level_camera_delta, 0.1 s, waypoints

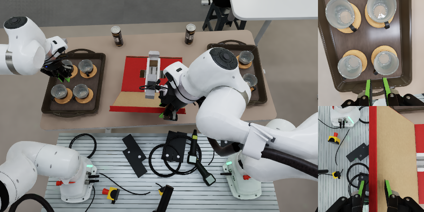R 6 689 300, -40 92 1, 3 0 100, 42. L -447 788 505, 0 100 0, 100 0 0, 24. Camera 959, -1 91 42, 100 1 0

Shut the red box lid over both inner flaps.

R501484532500500501499 L500501499500500500499
